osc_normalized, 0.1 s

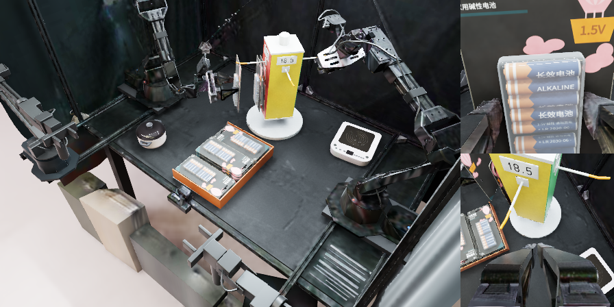R 131 -187 356, 23 55 -80, 92 -40 -1, 0. L 73 115 198, 75 -66 -1, -66 -75 -2, 50. Camera -758 -557 963, 53 44 -73, 64 -77 0

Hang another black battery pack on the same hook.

[0.000, 0.000, 0.000, 0.000, 0.000, 0.000, 1.00, 0.039, -0.033, 0.000, 0.000, 0.000, 0.000, -0.33]
